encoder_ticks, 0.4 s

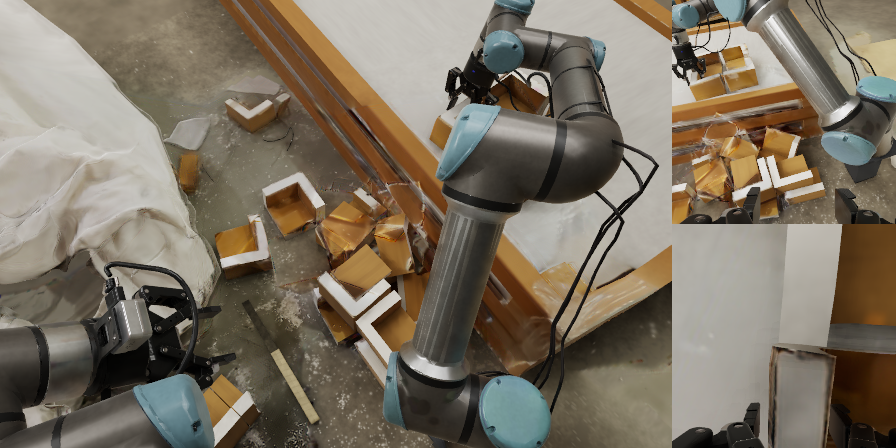R joints 35 -49 66 -100 -82 -148, 560 -716 312, 4 19 -98, -100 -5 -6, 55. L joints 73 -114 109 -93 -137 -91, 313 70 636, -12 -72 -68, -95 28 -13, 59. Camera 57 83 1257, 40 -32 -86, -62 -78 0
2450,1495,2794,916,1119,363,55,2878,756,3287,985,495,1012,59

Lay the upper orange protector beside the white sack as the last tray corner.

2440,1452,2735,1011,1106,358,60,2878,756,3287,985,495,1012,60
